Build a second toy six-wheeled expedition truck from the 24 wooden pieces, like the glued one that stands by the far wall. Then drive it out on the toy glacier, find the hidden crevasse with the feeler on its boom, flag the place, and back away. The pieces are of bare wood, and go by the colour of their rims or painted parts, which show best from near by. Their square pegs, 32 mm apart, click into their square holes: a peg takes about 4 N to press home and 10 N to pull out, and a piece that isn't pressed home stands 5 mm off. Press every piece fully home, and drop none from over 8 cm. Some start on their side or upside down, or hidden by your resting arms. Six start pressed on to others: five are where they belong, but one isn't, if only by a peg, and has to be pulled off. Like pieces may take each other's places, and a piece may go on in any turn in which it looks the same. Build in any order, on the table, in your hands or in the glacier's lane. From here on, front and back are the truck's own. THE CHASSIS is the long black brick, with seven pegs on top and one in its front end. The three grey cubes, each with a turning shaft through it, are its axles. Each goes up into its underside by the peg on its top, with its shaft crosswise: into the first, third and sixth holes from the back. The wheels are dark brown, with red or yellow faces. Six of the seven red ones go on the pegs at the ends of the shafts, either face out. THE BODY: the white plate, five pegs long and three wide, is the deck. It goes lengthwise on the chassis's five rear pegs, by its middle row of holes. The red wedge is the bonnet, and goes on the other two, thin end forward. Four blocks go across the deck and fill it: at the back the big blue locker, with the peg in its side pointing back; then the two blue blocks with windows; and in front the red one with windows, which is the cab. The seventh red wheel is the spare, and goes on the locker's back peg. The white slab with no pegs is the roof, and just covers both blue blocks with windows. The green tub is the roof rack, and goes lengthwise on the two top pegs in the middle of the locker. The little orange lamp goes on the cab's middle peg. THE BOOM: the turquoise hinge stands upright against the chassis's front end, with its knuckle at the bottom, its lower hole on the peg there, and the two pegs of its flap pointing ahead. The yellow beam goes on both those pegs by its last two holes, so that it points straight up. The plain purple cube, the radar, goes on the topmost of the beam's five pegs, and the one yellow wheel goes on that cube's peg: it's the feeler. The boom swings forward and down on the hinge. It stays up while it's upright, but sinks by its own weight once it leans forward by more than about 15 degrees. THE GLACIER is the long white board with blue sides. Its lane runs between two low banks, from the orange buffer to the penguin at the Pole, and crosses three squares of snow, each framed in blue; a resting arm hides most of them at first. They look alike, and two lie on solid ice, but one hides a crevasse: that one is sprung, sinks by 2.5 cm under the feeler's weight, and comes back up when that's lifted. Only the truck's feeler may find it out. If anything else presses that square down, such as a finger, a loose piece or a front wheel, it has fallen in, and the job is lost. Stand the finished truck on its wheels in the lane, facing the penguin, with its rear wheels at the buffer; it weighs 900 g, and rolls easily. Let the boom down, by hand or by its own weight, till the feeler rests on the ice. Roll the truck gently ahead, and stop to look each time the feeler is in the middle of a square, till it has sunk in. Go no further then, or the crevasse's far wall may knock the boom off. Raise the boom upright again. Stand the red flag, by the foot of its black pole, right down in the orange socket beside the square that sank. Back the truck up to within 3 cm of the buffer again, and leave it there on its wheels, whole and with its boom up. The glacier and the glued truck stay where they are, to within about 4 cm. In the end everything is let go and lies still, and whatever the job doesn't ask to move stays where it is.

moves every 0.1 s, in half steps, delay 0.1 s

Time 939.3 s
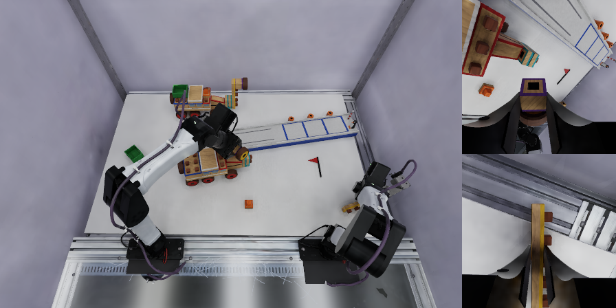C559 R624739333562576520532499405015 L498696367526586544562450561031

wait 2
L518474501513502480490
L537450500526502461490
L552428489538506437490
L562404476546510418490
L569404462555518402490
L571408452559526392490
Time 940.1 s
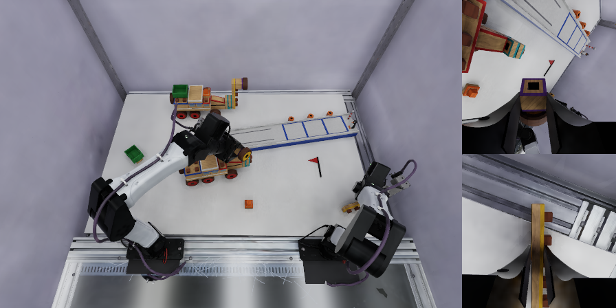C559 R624739333562576520532499405015 L501692364544571555550430551031

L554454448550528403490
L538480447543530416490
L517498480527520443490
L498504511515512466490
L501472524512506476490
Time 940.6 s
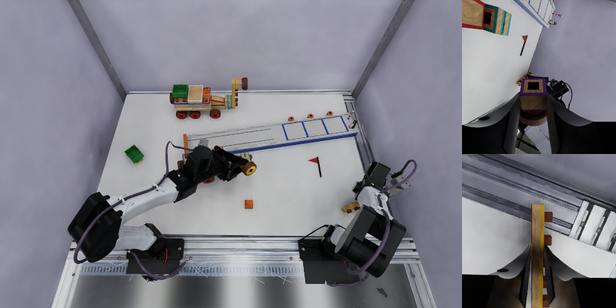C559 R624739333562576520532499405015 L505699354571540558524409533031

L501474522508504484490
L506482501504506489490
L508486494503508490490
L508488497504506492490
L506488498504504492490
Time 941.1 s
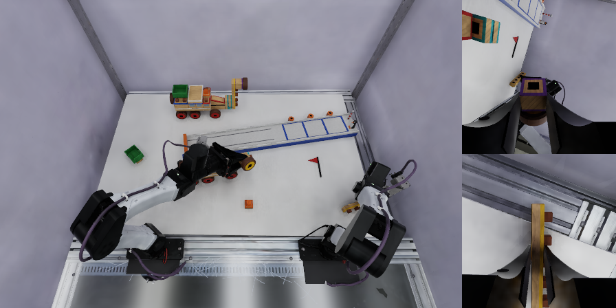C559 R624739333562576520532499405016 L505697357574534558519407530031

R491486494494498505490 L504492499502502493490
R483470487489496508490
R477442502490484507490 L500504500
R476418525495474504490 L497510500
R476400552503464498490 L497510500
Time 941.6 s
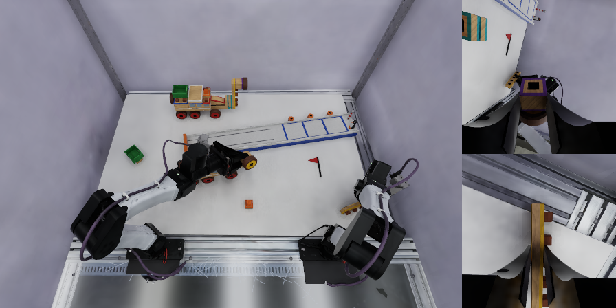C559 R620737331556581518536496407015 L506694357576530558516405527031

R474394566508460494490 L497508500
R460392570509452496490
R445388570510446497490
R430382574514440499490
R422378576518440501490
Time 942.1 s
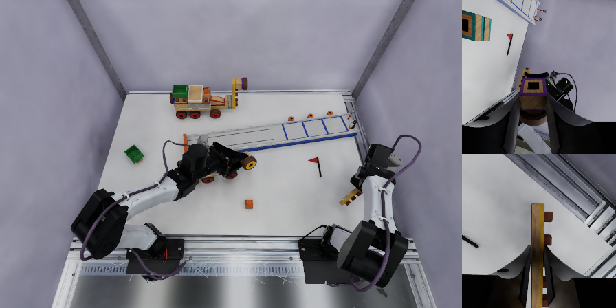C559 R611721342544583534562499421015 L506695357576530558516405528031

R410384569519442509490
R400388567520444513490
R389394562518448521490
R380404559517452527490
R372414552513458538490
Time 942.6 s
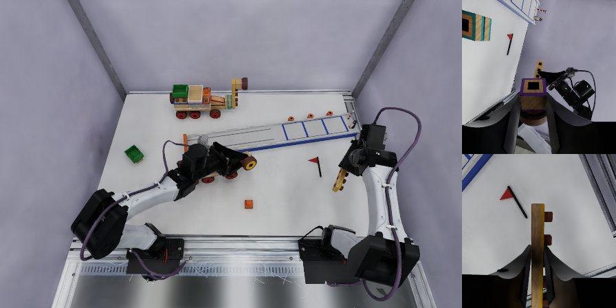C559 R591703353518583552586512450015 L506695357576530558516405528031

R365418550511464544490
R361422548505474554490
R359426548498482558490
R358434543490492564490
R358438540483498567490
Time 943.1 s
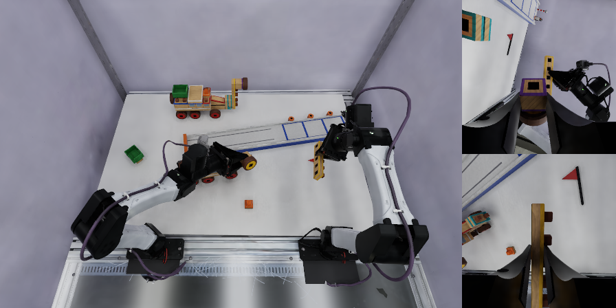C559 R566693360482585549588536469015 L506695357576530558516405528031

R359442538474504569490
R363444537467508569490
R366446534460512567490
R369450532452516566490
R374452531445518563490
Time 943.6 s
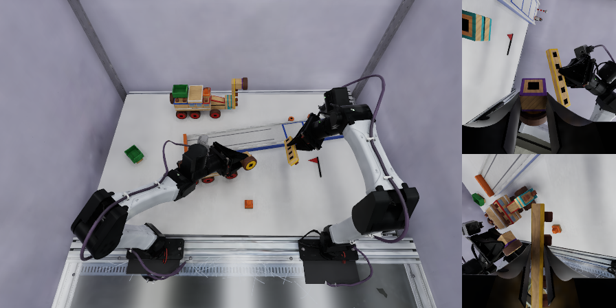C559 R542688365451582529569557456015 L506695357576530558516405528031

R377454529440520560490
R384458528434520556490
R387460526429522552490
R393464527422522550490
R397468526419522548490
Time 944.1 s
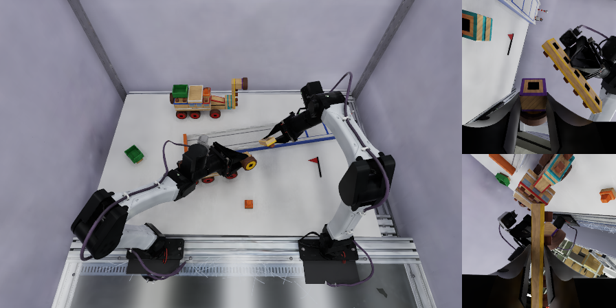C559 R522687369429570503546549426015 L506695357576531558517406529031

R404474521417520542490
R410478519414520539490
R423482507427516532490
R437486499436512528490
R463486477461508519490
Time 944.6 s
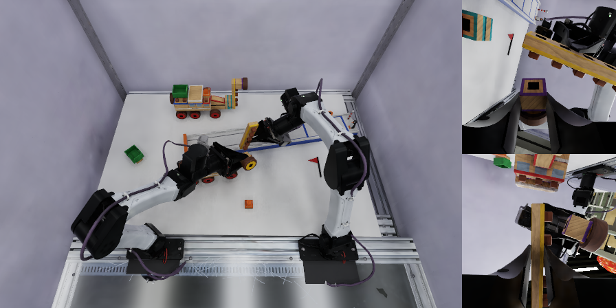C559 R506690371417552480529511405015 L505695357576531558517406529031

R485496456477504512490
R494498462489502508490
R495472476502500509490
R491452494511500512490
R490454497513500510490
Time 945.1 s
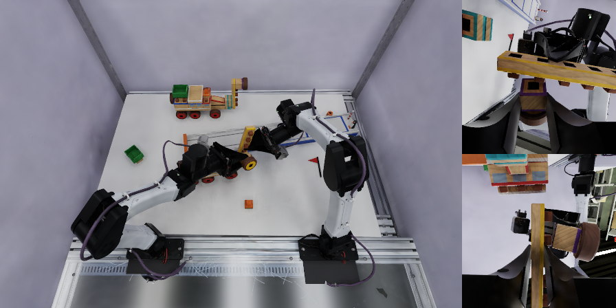C559 R505694366415546474526494404015 L505695357576531558517406529031

R489458498512500509490
R490458497512500509490
R490462497510500510490
R494474499506500508490
R498490504
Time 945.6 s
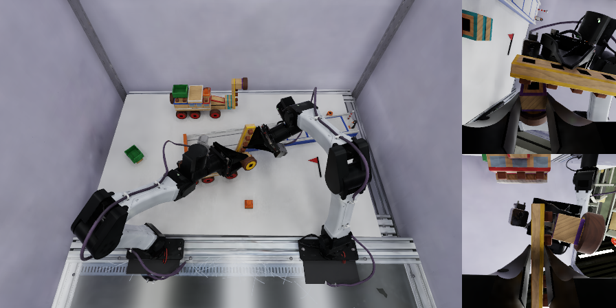C559 R504690365413544476527499404015 L506695357576531558517406529031

R500502503
R500506503
R500506503
R500508503
R500506503
R500506503
R500506503
R500506503
R500506503
R500506503
R500506503
R501504502
hold
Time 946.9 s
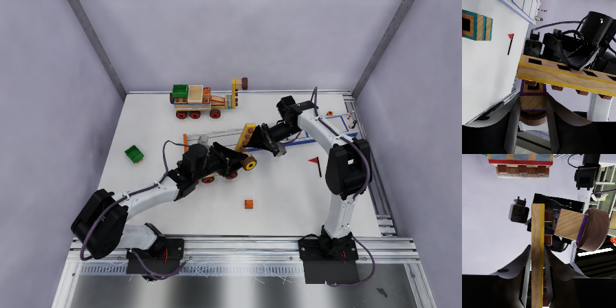C559 R503689365413542476526500404015 L506695357576531558517406529031

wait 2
L497502500503498500490
L497504500503494500490
L496504505
L497496510
R501500494496500498490 L492486523508492497490
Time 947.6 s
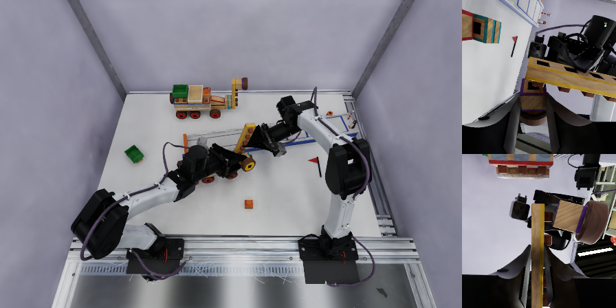C559 R503689365413542476526500404015 L504698357574533559518406530031

R500500487493498498490 L490482530508488497490
R499498488494498499490 L489492528507490500490
R499494488 L488502524506490501490
R499490488494498502490 L487514522502490503490
R499486488495498504490 L484522519499490506490
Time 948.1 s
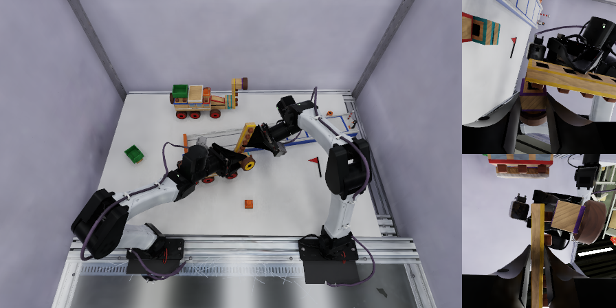C559 R503688365413542476526500404015 L504697358574532559517406529031

R499484488494498505490 L481530519496490508490
R499482488495498506490 L480532517496488511490
R502492489494500502490 L480518520499488506490
R503502490494500499490 L479504523502488503490
R504506492493500498490 L481498524504488502490
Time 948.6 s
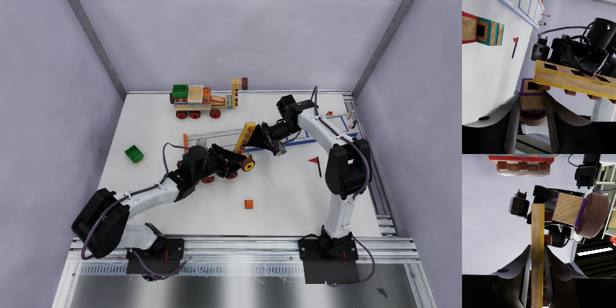C559 R503688366413542476527500404015 L504699358574533559518406530031

R507512492494500495490 L482490526506488501490
R507512492494500495490 L480490527506488501490
R508514494495500494490 L480490527506486501490
R507512492494500495490 L479490528512498503490
R506512491494500495490 L480492530518508504490
R504510489492500496490 L480492530524518505490
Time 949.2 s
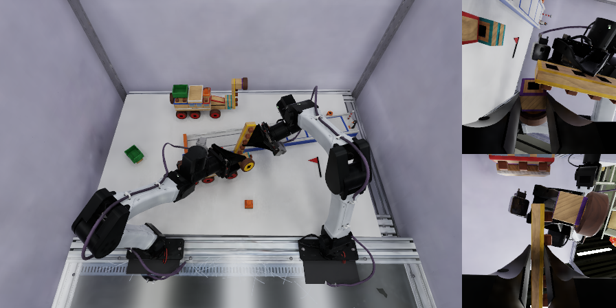C559 R503688366413542476527501404015 L504699358575533558518406529031

R504510489491500494490 L484492532528522507490
R505508486489500496490 L485492534530526507490
R504508485489500496490 L488490534532526509490
R503508483488498497490 L490480540533524508490
R502508479485498496490 L491476544533518508490
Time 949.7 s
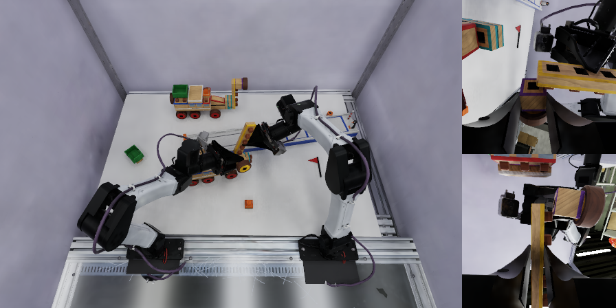C559 R503688366413542476527502404015 L502700358584529545525404517031

R501508477485498496490 L490472547531512505490
R500508473484498495490 L488470551527500503490
R500508470481496494490 L486468555524492502490
R501508467479496495490 L485466561523484501490
R499508466479496495490 L485464561520482500490
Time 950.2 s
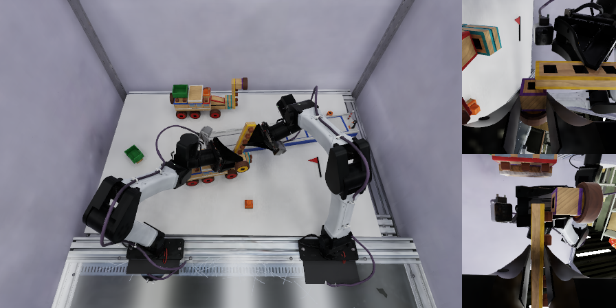C559 R503688366413542477527502404015 L502701358589528536528404506031

R499508468479496495490 L485464561513472498490
R499508468479496495490 L485462561508462494490
R499508468479496495490 L485462561508462494490
R499508468479496495490 L485464561509462496490
R497508465479496495490 L482464560512466496490
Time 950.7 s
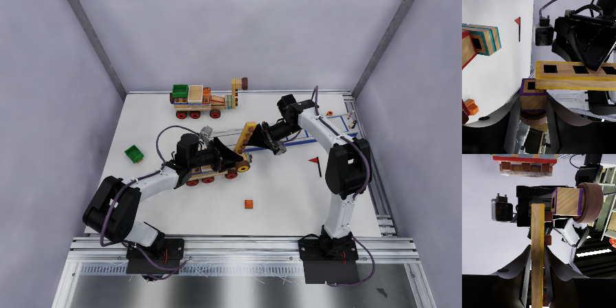C559 R504688366412542477526502404015 L502700358588528537527404508031

R497508465479496495490 L481464559515468496490
R497508465479496495490 L481464559516468498490
R495508464478496494490 L481464559516470498490
R497508462478496494490 L481464559516470498490
R497510462478496494490 L482466556516470498490
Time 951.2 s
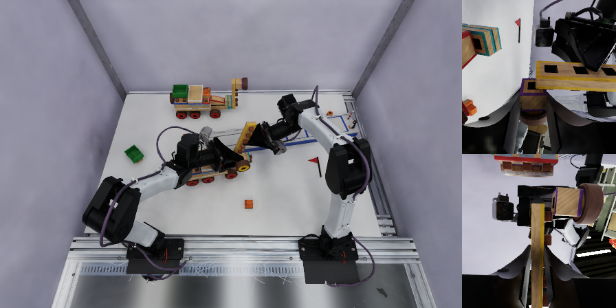C559 R504688367412542477526502403015 L502700359588529538527404510031

R498508477488496497490 L487474540512478499490
R498508491498498497490 L492482523509486498490
R498508491 L496490508504492499490
R497508490 L500496497502496499490
R499508488 L501500492500500500490
R499508488 L502498489
R497508490 L504492489
R498506491 L503484488498504497490
R498506494 L503478488491510494490
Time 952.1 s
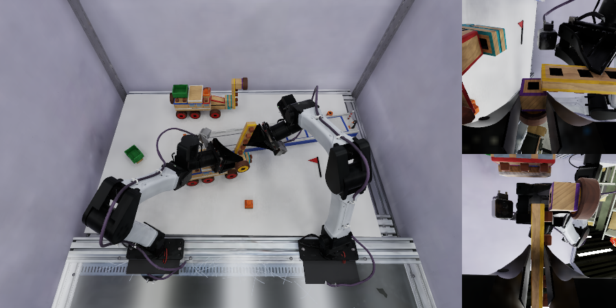C559 R504688366413543476526501404015 L502702359587530540528405512031

R499506496 L502472486484514492490
R502506499 L504466485480518487490
R502506499 L506456491479520485490
R502506499 L505452494479522485490
R502506499 L507458492478522487490
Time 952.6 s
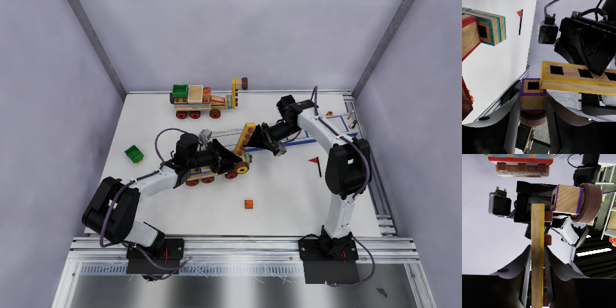C559 R503688365413543476527500404015 L501701357589531532526406521031

R502506499 L508456491479522485490
R502506499 L508456494488518487490
R502506499 L509458496496514488490
R502506499 L509462498500512490490
L506474498500508493490
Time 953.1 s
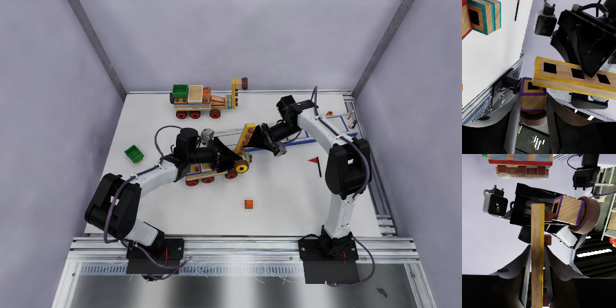C559 R503689365413544476527500404015 L502698356592531523524407529031

L504476499501508494490
R498496501 L506478501501506494490
R498496501 L504480502502506496490
R498496501 L503490500
R498496501
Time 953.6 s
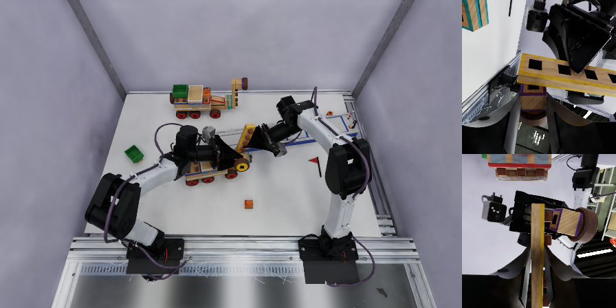C559 R504689365414544475527499404015 L502695356594528520522407528031

R498496501
R498496501
R500496500
R500496500
hold
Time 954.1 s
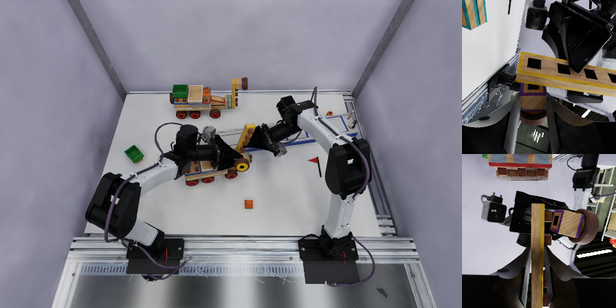C559 R504689365413544476527500404015 L502695356594528519522407529031

R500496500
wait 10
L501504502500498497490
L501506502501496494490
L500506507501496494490
L499508508
R498498494496500501490 L494510519502492499490
R498498487492498499490 L490508527503486500490
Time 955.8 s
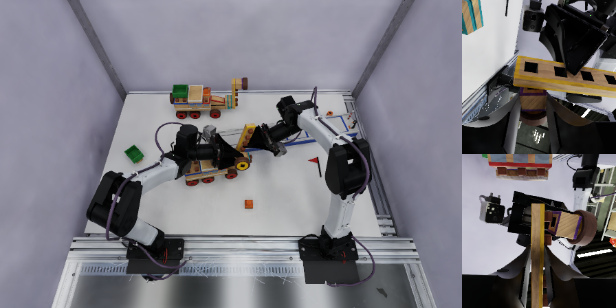C559 R503689365413544476527500404015 L503695357595526520520406527031

R498496487493498500490 L489512523501486502490
R498492487491498502490 L490518520498488501490
R499488488492500503490 L489524518497488502490
R498482487492500506490 L487528517495488504490
R498480487492498506490 L487532517494486505490
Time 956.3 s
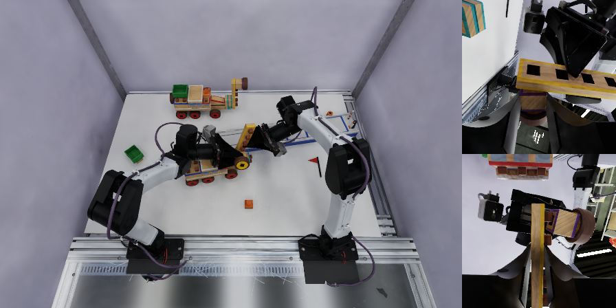C559 R503689365413543476527500404015 L502695358595526520520406528031

R498476487490498507490 L488538514492486506490
R496480485490498507490 L492532516495486506490
R495484484491498504490 L496524518496488505490
R495484484491498504490 L499518518500488503490
R494486482491498504490 L499514518500488503490
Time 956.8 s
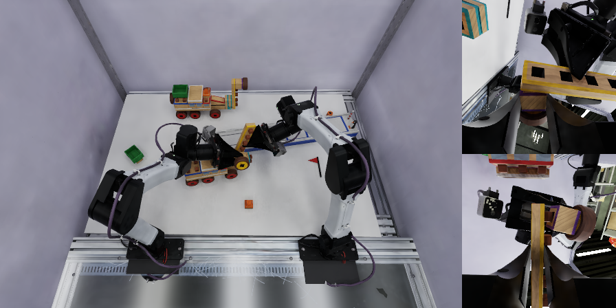C559 R503689365413543476527501404015 L502696358594526520520406528031

R494484482491498504490 L497516517500488503490
R493482480490496507490 L497516517500488503490
R493484480491498504490 L499516518509482506490
R494486482491498504490 L498518521519476509490
R494486482491498504490 L495518524528468511490
R496488481490498503490 L493518528535462514490
R497488480490498503490 L491518529539460516490
R497490480488498501490 L490518530539460516490
